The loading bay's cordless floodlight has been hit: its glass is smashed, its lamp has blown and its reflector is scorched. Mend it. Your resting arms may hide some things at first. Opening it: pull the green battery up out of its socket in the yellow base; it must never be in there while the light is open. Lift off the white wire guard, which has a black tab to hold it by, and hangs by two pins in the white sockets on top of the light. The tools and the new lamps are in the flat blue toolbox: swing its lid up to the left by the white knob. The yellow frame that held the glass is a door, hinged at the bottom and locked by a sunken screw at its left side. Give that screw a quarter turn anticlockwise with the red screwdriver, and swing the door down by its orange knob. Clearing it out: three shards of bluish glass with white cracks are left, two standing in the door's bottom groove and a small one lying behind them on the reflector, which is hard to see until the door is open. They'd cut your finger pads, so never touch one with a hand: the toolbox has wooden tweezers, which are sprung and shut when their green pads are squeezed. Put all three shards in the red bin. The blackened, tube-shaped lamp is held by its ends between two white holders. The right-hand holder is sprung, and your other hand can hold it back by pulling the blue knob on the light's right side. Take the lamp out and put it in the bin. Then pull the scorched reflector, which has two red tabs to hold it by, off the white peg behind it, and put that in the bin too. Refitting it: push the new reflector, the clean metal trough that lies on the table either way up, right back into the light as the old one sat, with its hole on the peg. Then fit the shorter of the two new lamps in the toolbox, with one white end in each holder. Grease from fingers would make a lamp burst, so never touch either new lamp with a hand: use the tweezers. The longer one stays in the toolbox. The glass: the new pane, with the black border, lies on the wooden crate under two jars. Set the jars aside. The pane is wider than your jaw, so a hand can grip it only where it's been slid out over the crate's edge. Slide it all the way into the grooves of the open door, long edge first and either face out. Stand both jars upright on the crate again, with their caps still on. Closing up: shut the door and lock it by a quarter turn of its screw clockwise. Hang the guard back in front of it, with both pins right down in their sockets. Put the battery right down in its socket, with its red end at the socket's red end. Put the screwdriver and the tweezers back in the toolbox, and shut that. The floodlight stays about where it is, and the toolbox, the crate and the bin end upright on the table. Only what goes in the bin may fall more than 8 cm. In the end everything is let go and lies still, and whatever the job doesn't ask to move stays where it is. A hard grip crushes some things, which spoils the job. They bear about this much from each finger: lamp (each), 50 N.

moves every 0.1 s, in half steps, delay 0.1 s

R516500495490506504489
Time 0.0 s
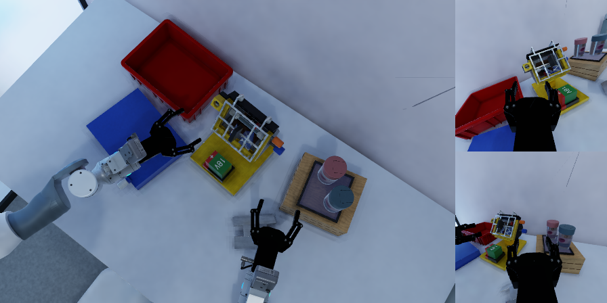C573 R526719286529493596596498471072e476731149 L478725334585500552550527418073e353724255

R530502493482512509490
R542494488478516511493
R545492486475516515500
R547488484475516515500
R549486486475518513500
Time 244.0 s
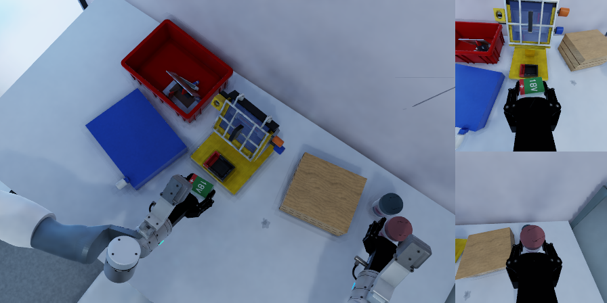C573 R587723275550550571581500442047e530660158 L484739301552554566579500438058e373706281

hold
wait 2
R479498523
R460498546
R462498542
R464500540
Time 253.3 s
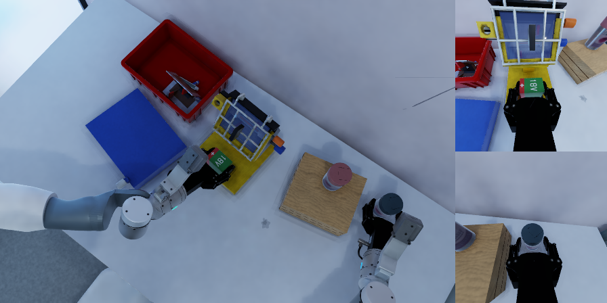C573 R594747291537550579591500457061e526679180 L495742318564548560569497428056e372705282

R504512510 L500490500502496496490
R504510510 L500490498502496496490
R504508506 L502490496
R502506502 L502494498
R500504498
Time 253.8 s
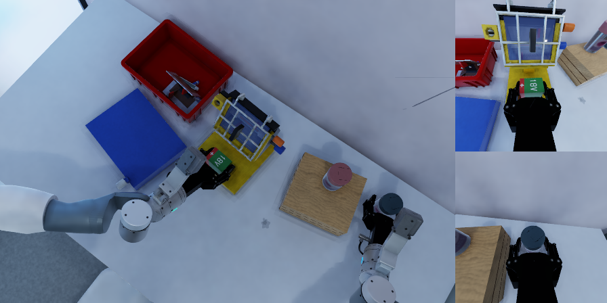C573 R595749293537550579590500457061e524681184 L495741318564546562571496430056e372706281

hold
hold
R504502498
hold
hold
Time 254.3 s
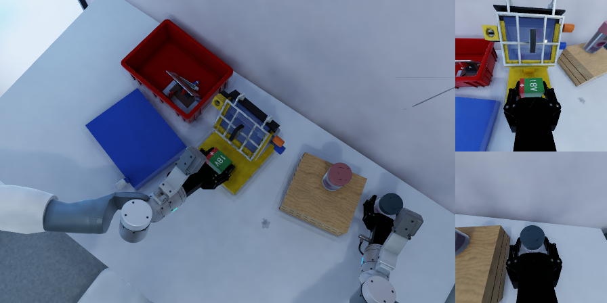C573 R595749293537550578590500457061e524681184 L495741318564546562571496430056e372706281

hold
hold
R496500500500500500460 L500500502
R498500500500500500460 L502500502504500500490
R502498500500500500460 L502502502
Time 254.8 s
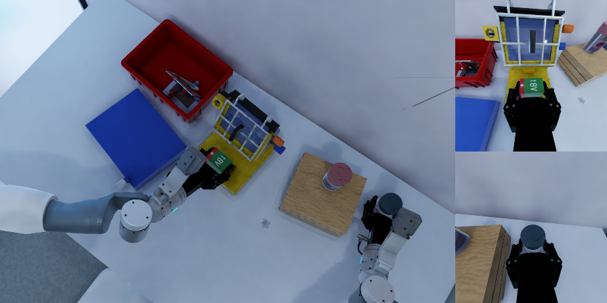C573 R594749293537550579591500457047e524681184 L495740318564544563571497430056e372706281

R504498500500502500460 L500508498
R498498502500500500460 L498508500
R498498502500500500460 L500508500
R500470500 L500510500
R502442498 L500510500
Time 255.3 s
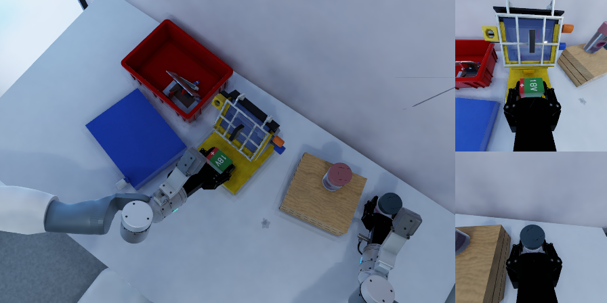C573 R594748293537551578590500457047e525679183 L496741318564544563571497430056e373706281

R504422500 L498510500
R502426502 L498510500
R502436502 L498508500
R502460500 L498508500
R502468500 L500508500
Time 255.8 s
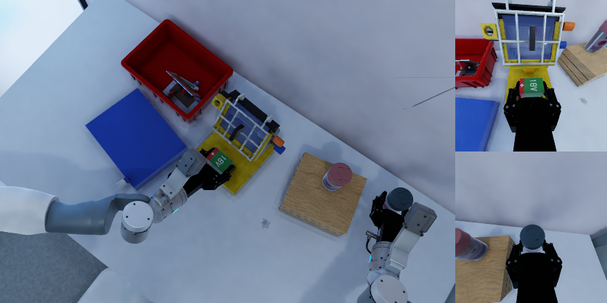C573 R594733293537550578590500457047e528671177 L495742318564544563571497430056e373706281

R502470500 L500508500
R502466500 L498508500
R502472500 L498510500
R502478500 L498510500
R502480500 L498510500
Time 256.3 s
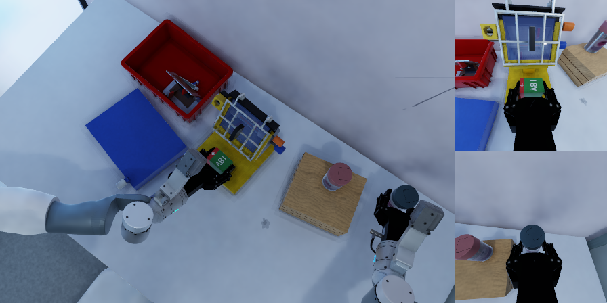C573 R594727293537550578590500457047e529668175 L496742318564544563571497430056e373706281

R502482500 L498510500
R502482500 L498512500
R502482500 L498512500
R504488498e502504494 L498512498
R502494500e500508494 L498512498
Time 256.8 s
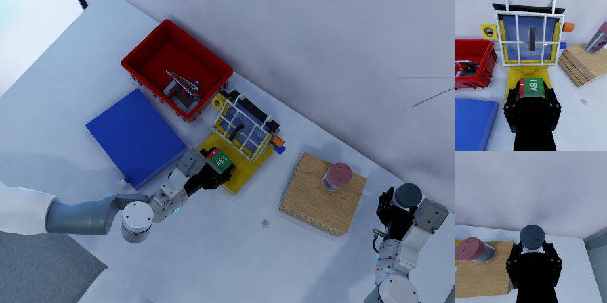C573 R594723293537550578590500457047e529667175 L496742318564543563571497430055e373706281

L496512498
R500504498 L496512498
R502502498 L498512498
R502502498 L498512498
L496512498
L496512498
L498512498
L498512498
L496512498
L496512498
L498512498
L498512498
R472500491 L496512498
R443498482 L496512498
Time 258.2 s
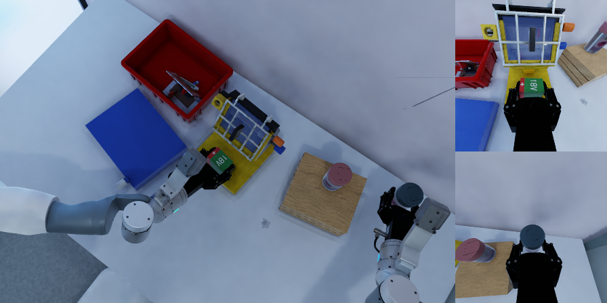C573 R593724292538550578590500456047e529667172 L496742318564543563571497430055e373706281

R452494490 L498512498
R450490492 L498512498
R441488484 L496512498
R431488485 L496512498
R429488489 L498512498
